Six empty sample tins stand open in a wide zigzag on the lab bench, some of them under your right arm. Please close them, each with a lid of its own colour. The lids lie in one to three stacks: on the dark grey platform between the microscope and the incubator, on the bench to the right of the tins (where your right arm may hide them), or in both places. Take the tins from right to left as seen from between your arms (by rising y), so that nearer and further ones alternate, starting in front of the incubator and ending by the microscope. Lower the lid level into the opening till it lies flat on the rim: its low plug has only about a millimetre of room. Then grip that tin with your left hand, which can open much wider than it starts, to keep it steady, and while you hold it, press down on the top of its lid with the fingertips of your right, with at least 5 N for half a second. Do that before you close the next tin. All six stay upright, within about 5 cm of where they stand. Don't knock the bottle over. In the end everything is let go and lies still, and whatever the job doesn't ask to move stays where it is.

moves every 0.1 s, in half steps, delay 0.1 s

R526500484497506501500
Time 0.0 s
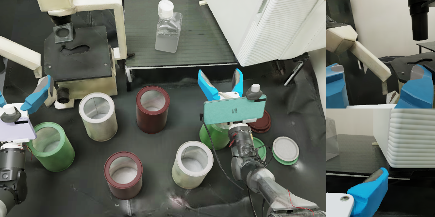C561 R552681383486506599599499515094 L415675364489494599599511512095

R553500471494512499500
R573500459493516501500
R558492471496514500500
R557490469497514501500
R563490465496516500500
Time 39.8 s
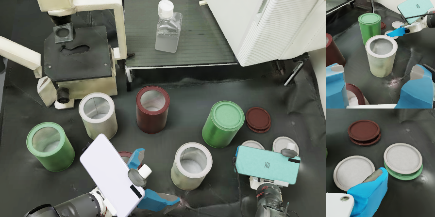C561 R588721333520560578597500475093 L508680300568556547558499418095

hold
hold
R503508508499500502500
R503514515
R504516518498500504500
R504510518
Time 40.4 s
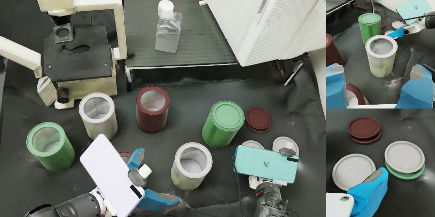C561 R588724334519561577597500476093 L508680300568556547558499418095

R504502518
R509498518
R508498520
R510498521
R509500518
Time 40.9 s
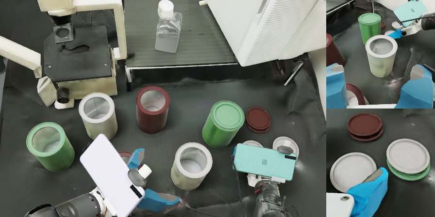C561 R587727336518562577597500477093 L508680300568556547558499418095

R505500512
R503500506
R505500503
hold
hold
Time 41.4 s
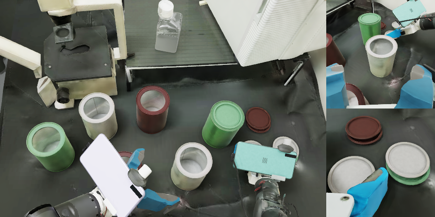C561 R588727338519561577597500476093 L508680300568556547558499418095

R502500501499502502483
R502500501499502502483
R501500498499502502492
R501502498497500501494
R501502498497500501494
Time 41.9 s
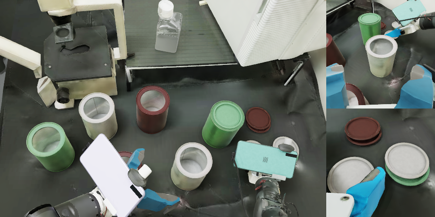C561 R589726338519560577597501476082 L508680300568556547558499418095

R498502499499500502494
R498502499499500502504
hold
R499494497
R499488497
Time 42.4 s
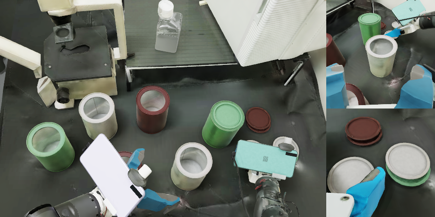C561 R588726339518561577597501476082 L508680300568556547558499418095

R500466496
R500444496
R500406491
R498378486504502497500
R496364478
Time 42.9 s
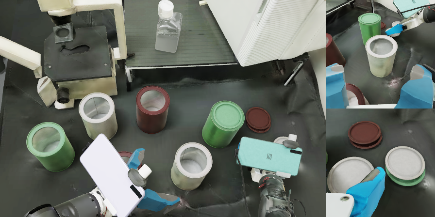C561 R588718336519563575597501475082 L508680300568556547558499418095

R491362473
R474370468503494499500
R459374465503490499500
R442402465504482497500
R430428466503478499500
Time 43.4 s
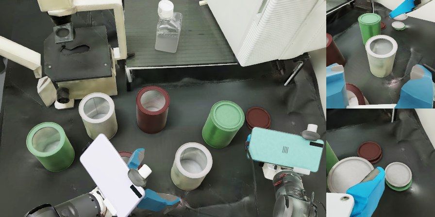C561 R585692331518562576597501476082 L508680300568556547558499418095

R426450468501474498500
R418466471501470498500
R415474474504466497500
R420478476505468498500
R421482475506466497500
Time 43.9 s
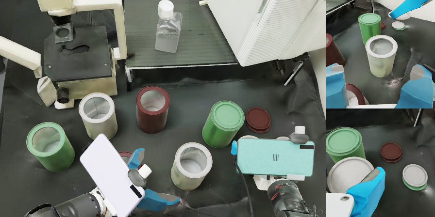C561 R571685324505563577600501492082 L508680300568556548558499418095

R416486474505462498500
R428488478505468498500
R430496479505468498500
R430500479505468498500
R434504479504470500500
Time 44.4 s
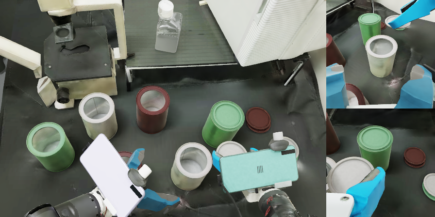C561 R555684319486562577599501517082 L508680300568556548558499418095

R456500486504478500500
R465500489504482500500
R466500491504484500500
R464500490503482499500
R468498492504484500500
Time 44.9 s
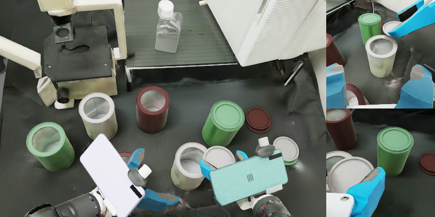C561 R547685315476562575595501530082 L508680300568556548558499418095

R472496492504486500500
R474496493504488500500
R476496494504488500500
R476496494504488500500
R479496496504490500500
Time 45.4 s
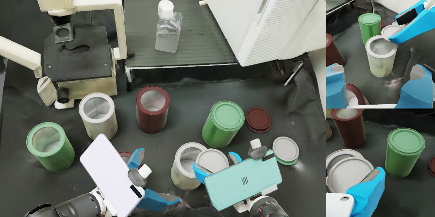C561 R542686314471562573593501537082 L508680300568556548558499418095

R483494498504492500500
R488494501506494501500
R492492503506496501500
R494492503506496501500
R493490505506496501500
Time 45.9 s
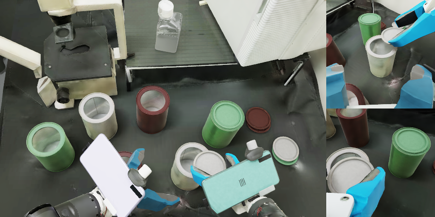C561 R541686313469562572592501540082 L508680300568556548558499418095

R493488505506498501500
R495490504
R497492505
R498494504
hold
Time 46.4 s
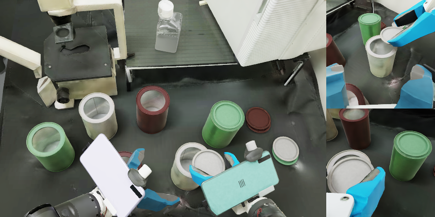C561 R540685313467561572591500541082 L508680300568556548558499418095

hold
hold
hold
hold
hold
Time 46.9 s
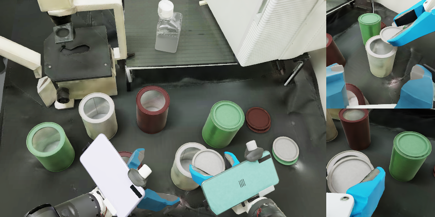C561 R540685313467560573591500541082 L508680300568556548558499418095

R488508505501496498500
R478514511501492498500
R477518513501492498500
R479520514499494497500
R483520511499494497500
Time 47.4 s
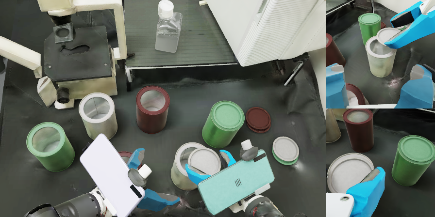C561 R537686315464559572589499545082 L508680300568556548558499418095

R489516508
R491516509
R491518509
R490520511496498498500
R493520510
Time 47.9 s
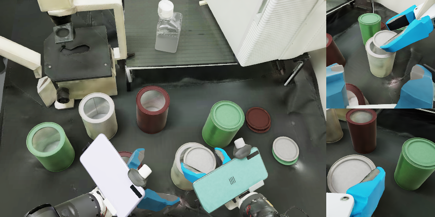C561 R534688316463559572588499547082 L508680300568556548558499418095

R496516507
R498514504
R499512502
R500510500
R502510501
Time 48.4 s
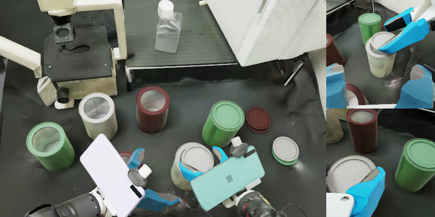C561 R533689317462559572588498548082 L508680300568556548558499418095

R502510501
R502508501
R500506500
hold
hold
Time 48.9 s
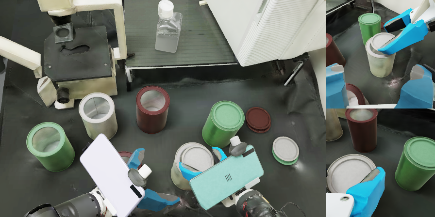C561 R534690317463560571588498548082 L508680300568556548558499418095

hold
hold
R493504505500498500500
R486508511500496500500
R486510511
R486510509
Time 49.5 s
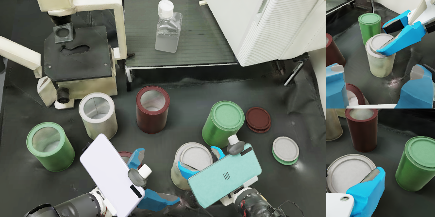C561 R533691318463560570588498548082 L508680300568556548558499418095

R491506504
R495502502
hold
hold
R500500500500498500514
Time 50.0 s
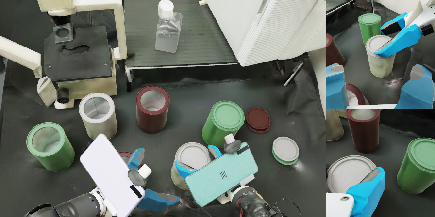C561 R531692319462560570587498549082 L508680300568556548558499418095

R500500500500498500512
R500500500500498500507
hold
hold
hold
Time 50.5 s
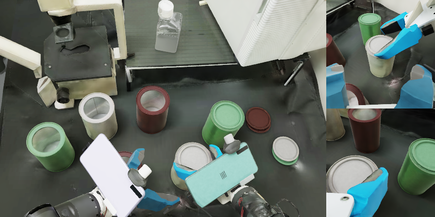C561 R531692319461560570586498550093 L508680300568556548558499418095

hold
hold
R502492496 L518522514
R503482495 L536542526
R504478493 L540548527
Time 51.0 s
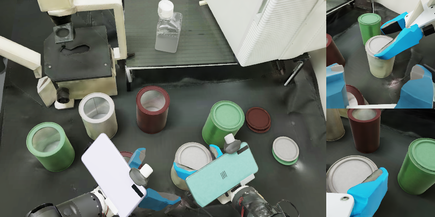C561 R531692319461560570587499550093 L509681302568556548558499418095

R511476492500504500460 L542556528
R516478490497506501460 L544560532
R518484491497508501460 L541556530
R514488494498506499460 L544554532
R509490496500504500460 L547552536
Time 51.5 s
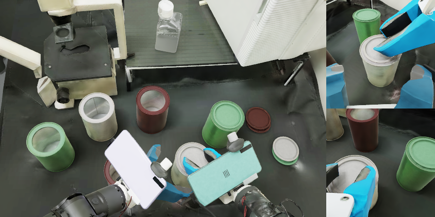C561 R533690318463562569588499548036 L519692308568556547558499418095

R506490497500502500472 L545542535
R503488495502500501491 L539528534
R503488495 L533520531
R503488495 L527514525
R502490496 L520514522
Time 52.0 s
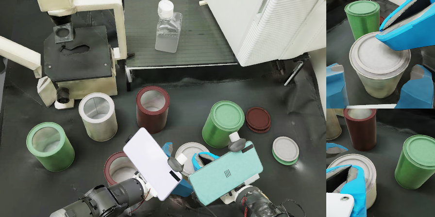C561 R534690318464562570588499547000 L528701314567557547557499418095

R501494498 L511506514
L504500509
R500508500 L499498506500500500488
R500520500 L499498506500498500488
R500526500 L497496505500498500489
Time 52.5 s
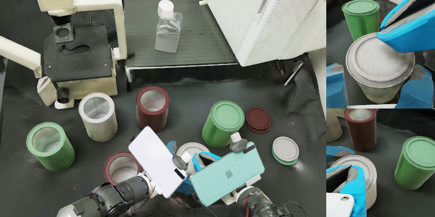C561 R534689318464562570588499547000 L530703315568557547557500418094

R499528502 L495496504500498500489
R498524504 L496498503500500500489
R499526502 L496498503
R500532500 L496498503
R501538498
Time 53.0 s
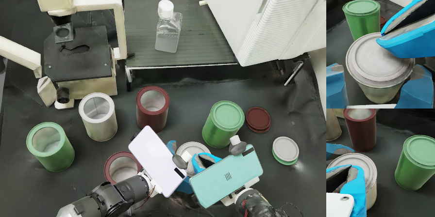C561 R534691318463560571588499547000 L530703316567557547557499418094

R502536496
R503540495494500499500
R505546491492500498500
R503546490491500495500
R504546488489500494500
